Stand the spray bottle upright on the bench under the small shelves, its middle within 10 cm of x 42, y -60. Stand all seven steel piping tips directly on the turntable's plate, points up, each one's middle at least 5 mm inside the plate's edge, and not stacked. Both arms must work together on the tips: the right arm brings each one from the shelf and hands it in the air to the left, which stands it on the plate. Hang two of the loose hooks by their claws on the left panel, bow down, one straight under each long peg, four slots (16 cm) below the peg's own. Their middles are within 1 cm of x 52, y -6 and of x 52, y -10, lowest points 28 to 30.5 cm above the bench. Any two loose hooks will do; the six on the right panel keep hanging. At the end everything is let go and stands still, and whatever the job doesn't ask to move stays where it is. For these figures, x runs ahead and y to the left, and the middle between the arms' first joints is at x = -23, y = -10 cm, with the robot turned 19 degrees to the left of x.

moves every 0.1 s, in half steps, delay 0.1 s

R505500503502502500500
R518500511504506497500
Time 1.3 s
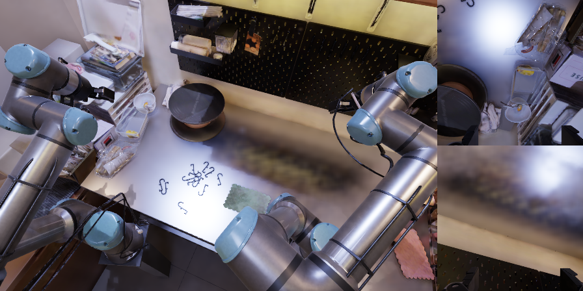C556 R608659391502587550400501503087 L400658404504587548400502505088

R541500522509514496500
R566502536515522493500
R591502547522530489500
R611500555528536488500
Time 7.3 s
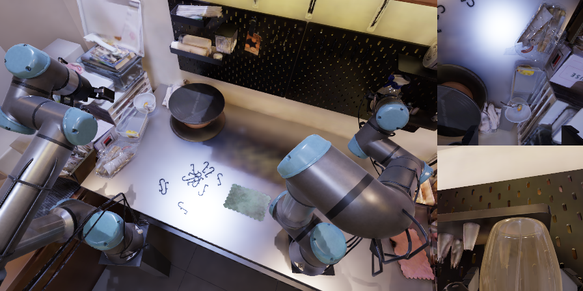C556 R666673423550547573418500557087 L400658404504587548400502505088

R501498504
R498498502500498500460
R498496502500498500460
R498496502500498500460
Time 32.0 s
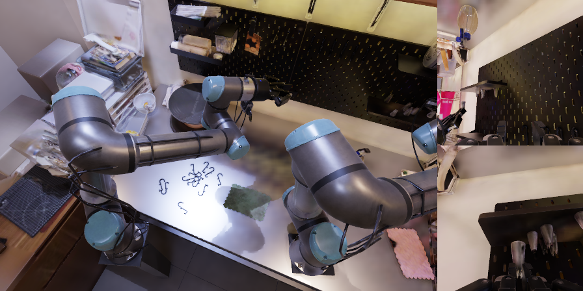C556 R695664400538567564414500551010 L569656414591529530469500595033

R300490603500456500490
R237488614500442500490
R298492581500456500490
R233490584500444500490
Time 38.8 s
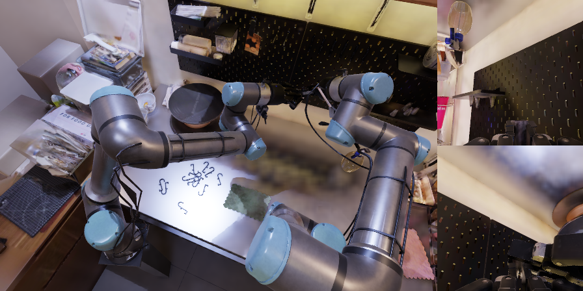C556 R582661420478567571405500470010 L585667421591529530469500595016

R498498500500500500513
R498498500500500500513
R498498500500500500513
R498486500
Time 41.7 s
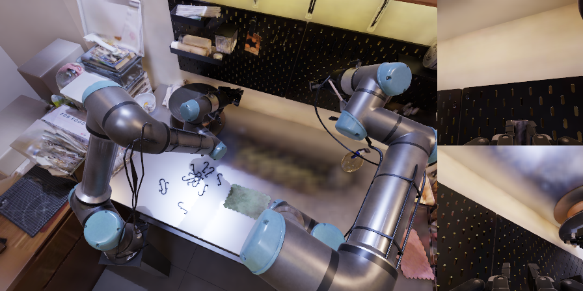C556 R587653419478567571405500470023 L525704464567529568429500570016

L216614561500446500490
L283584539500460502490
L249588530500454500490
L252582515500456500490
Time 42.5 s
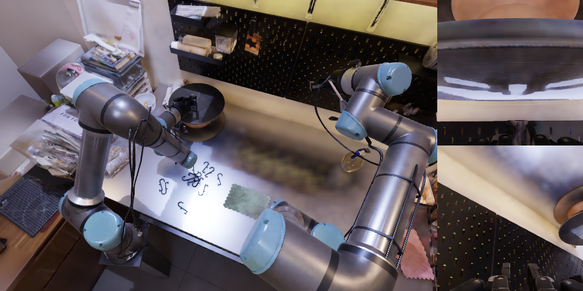C556 R587653419478567571405500470023 L470724473539529587409500541016

L469514498498494500490
L484510499
L492508500
L496506501
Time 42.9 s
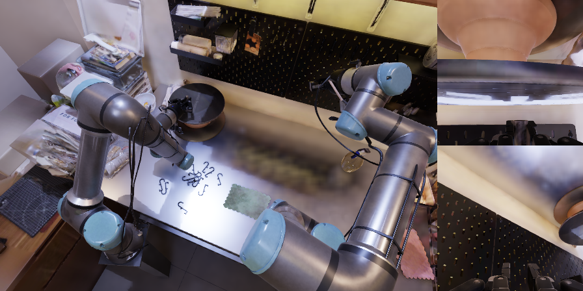C556 R587653419478567571405500470023 L464725473537529588408500538016

L498504500
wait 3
L502502500
L502504500
L502506500
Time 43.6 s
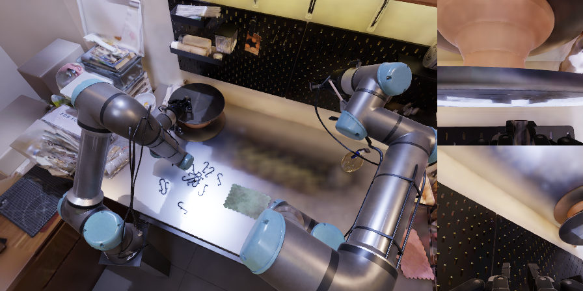C556 R587653419478567571405500470023 L464726473536530588407500538016

L502506500
L502506500
L502504500
L502504500
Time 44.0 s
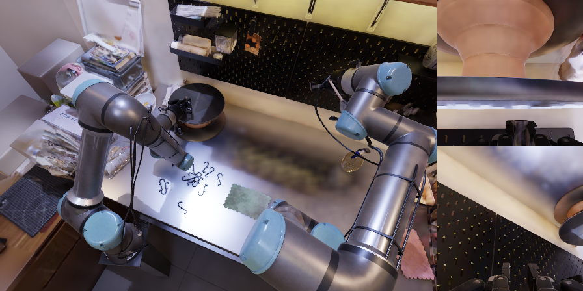C556 R587653419478567571405500470023 L464727473536530588407500538016

L502504500
L502506500
L502504502
L502504502
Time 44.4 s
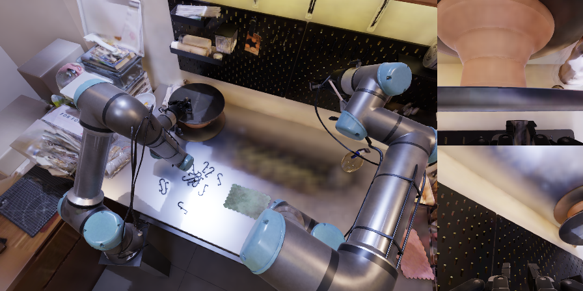C556 R587653419478567571405500470023 L464728473536530588407500538016

L502504502
L502504502
L502504500
L502504500
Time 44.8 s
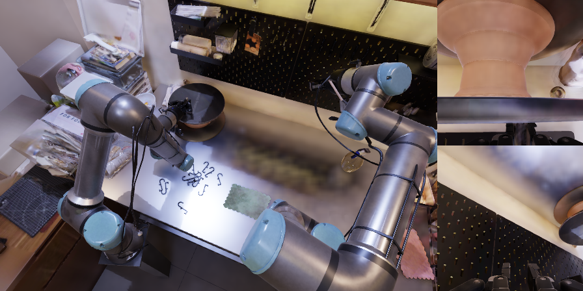C556 R587653419478567571405500470023 L464729473536530588407500538016

L502504500
L502506500
L502506500
L502506502
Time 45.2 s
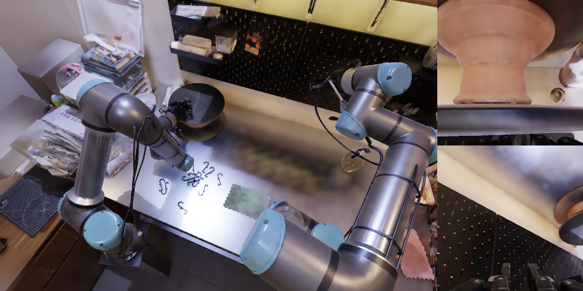C556 R587653419478567571405500470023 L464730473536530588407500538016

L502504502
L502504502
L502506500
L502508500
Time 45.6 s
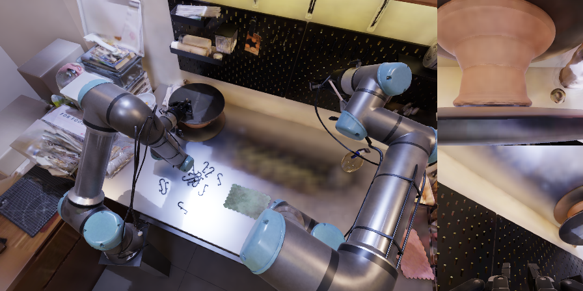C556 R587653419478567571405500470023 L464731473536529589407500538016

L500500500
hold
L500498500
L500496500
L500494500
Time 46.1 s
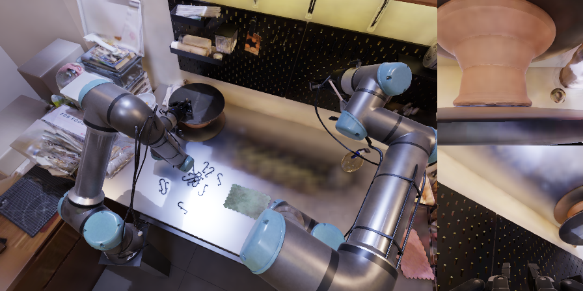C556 R587653419478567571405500470023 L464731473536529589407500538016

L500492498
L500492498
L500492498
L500492500
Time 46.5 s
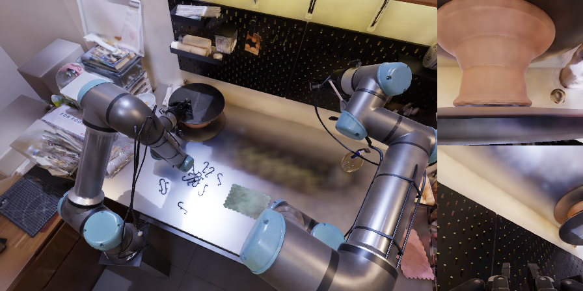C556 R587653419478567571405500470023 L464731473536530588407500538016

L500492500
L500494500
L500496500
hold
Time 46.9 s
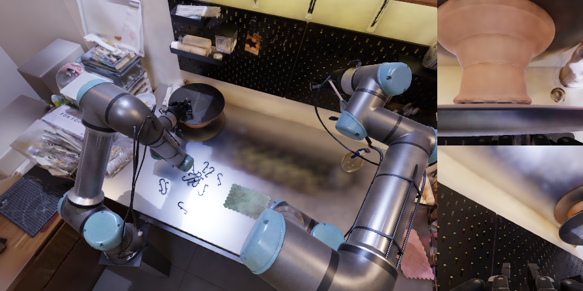C556 R587653419478567571405500470023 L464730473536530588407500538016

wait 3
R523504504500504500500
R586514513500518500500
R678530522500536500500
R779548518500556500500
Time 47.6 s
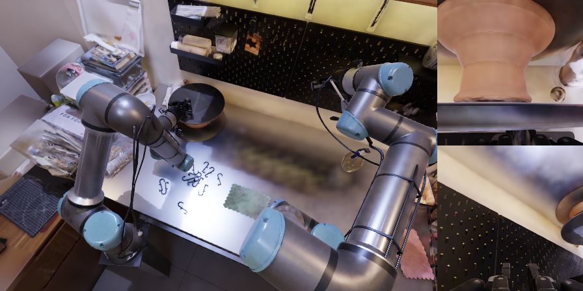C556 R591653419479567571404500472023 L464729473536529588407500538016

R747544512500548500500
R806554488500560500500
R731542482500546500500
R778552453500556500500
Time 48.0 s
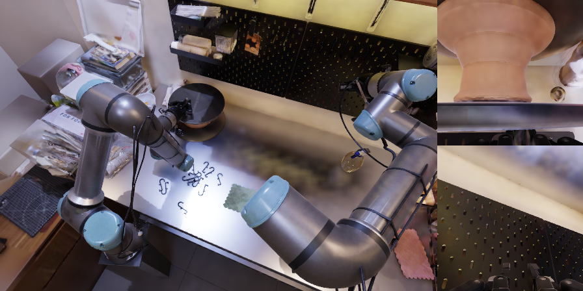C556 R621658421495567574400500493023 L464729473536529588407500538016

R710540458500542500500
R745548431500550500500
R744550415500550500500
R693540427500540500500
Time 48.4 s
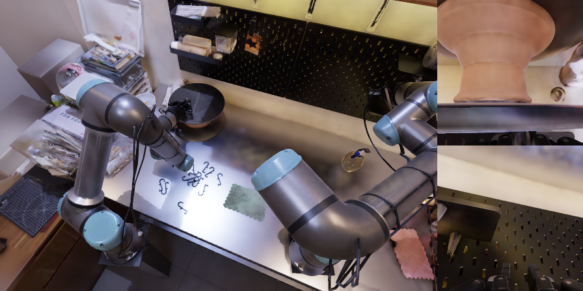C556 R650663416510567574401500513023 L464730473536530588407500538016

R658534432500532500500
R599522454500520500500
R559514470500512500500
R531510484500506500500
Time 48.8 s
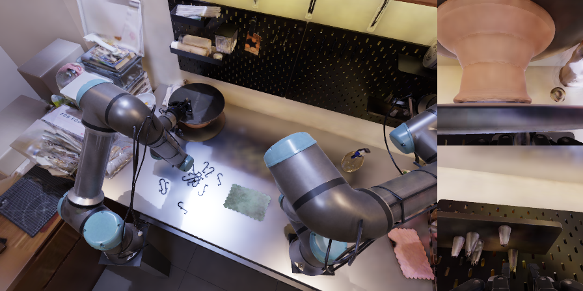C556 R671667408521567571404500528023 L464730473536530588407500538016

R515506493
R505504497
hold
R496500503
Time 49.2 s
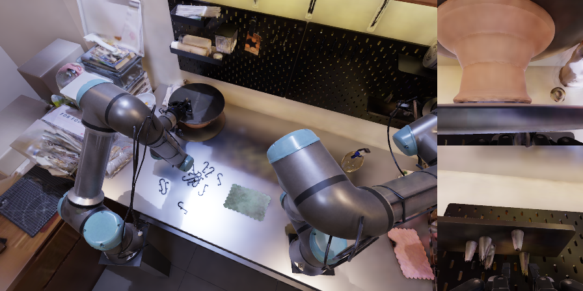C556 R674668406522567571405500530023 L464730473536530588407500538016

R495498503
R495498503
R495498503
R496498503
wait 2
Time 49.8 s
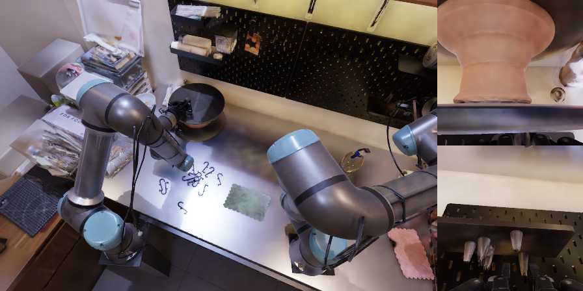C556 R673669406522567571404500529023 L464730473536530588407500538016

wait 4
R503508505
R505514513
R506520519
R507528525
R507530527
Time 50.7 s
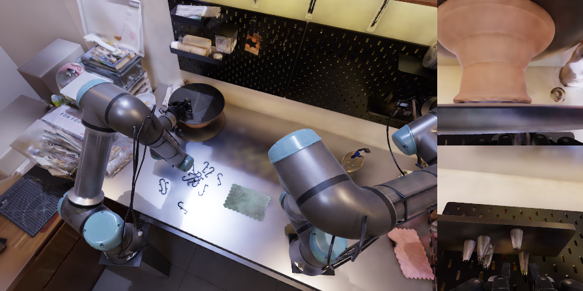C556 R674669408522567571404501529023 L464730473536530588407500538016

R507532527
R507534525
R507536523
R506538519
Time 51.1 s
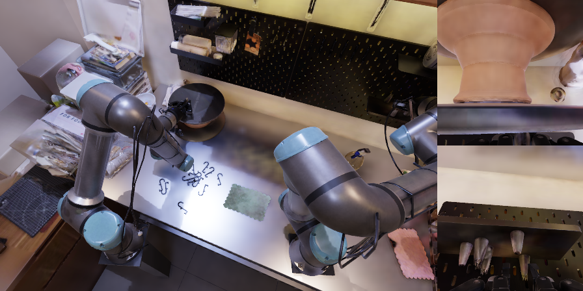C556 R675672411522567571404501529023 L464730473536530588407500538016

R503540516
R502536510
R501532506
R500522502
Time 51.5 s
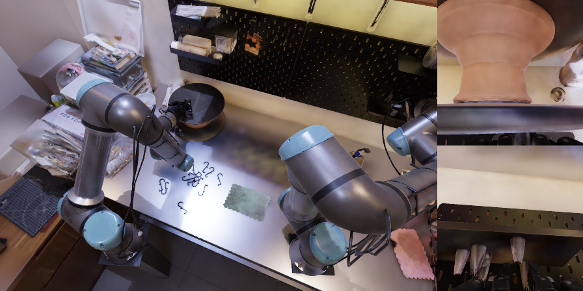C556 R676676413522567571404501529023 L464730473536530588407500538016

R500516502
R498510500
R498508500
R498506500500500502477 L502498500500500500515
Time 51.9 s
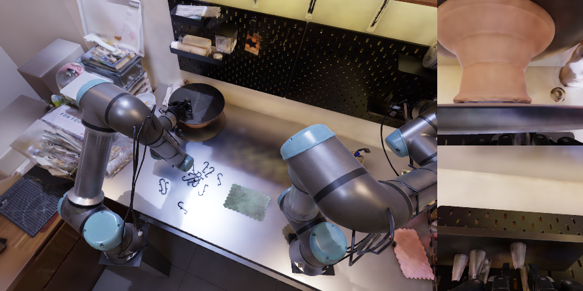C556 R676678413522567571404501529023 L464730473536530588407500538016

R498504500500500502477 L502498500500500500515
R500502500500500502477 L502498500500500500515
L502498500500500500515
R500500500500500500490 L502488500500500500514
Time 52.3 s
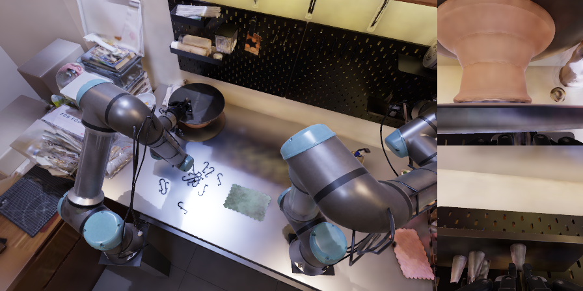C556 R675678413522567571404500529010 L464730473536530588407500538024

R502500500500500500490 L500476500
R500478498500500500490 L496464493
R499460496 L493456483
R497442484 L489452476
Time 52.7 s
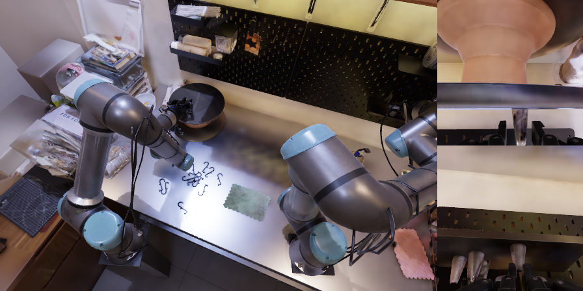C556 R675678413521567571404499529010 L464727473536529588407500538031

R492430471 L488450472
R488426460 L487448468
R484426450 L487448468
R486442460 L489460474
